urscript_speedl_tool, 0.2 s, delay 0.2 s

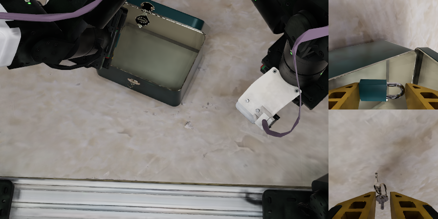R 202 606 280, 16 98 14, -67 1 74, 12. L -88 620 386, 24 81 54, 34 -59 73, 43. Camera 709, 0 93 37, 100 0 0

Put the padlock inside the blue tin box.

speedl(in_tool([0.000, 0.000, 0.000, 0.00, 0.00, 0.00]), a=5) # right
rq_move(255) # right
speedl(in_tool([-0.018, -0.008, 0.059, 0.02, 0.07, -0.16]), a=5) # left
rq_move(255) # left
